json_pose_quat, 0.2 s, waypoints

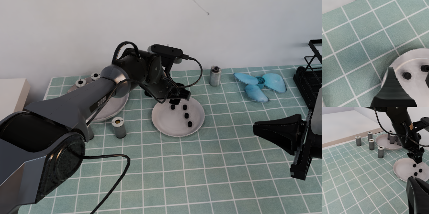R 297 -121 194, 49 81 -32, 85 -52 -1, 0. L 528 32 51, 45 -24 -86, -45 -89 1, 42. Camera 18 36 566, 67 3 -74, -1 -100 -5
{"right": {"position": [0.297, -0.121, 0.194], "rotation": [0.288, -0.708, -0.396, -0.509], "gripper": 0.000}, "left": {"position": [0.528, 0.032, 0.051], "rotation": [0.066, 0.938, -0.223, 0.257], "gripper": 0.042}}

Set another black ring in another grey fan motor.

{"right": {"position": [0.297, -0.122, 0.194]}, "left": {"position": [0.525, 0.029, 0.044], "rotation": [0.061, 0.939, -0.230, 0.250], "gripper": 0.043}}
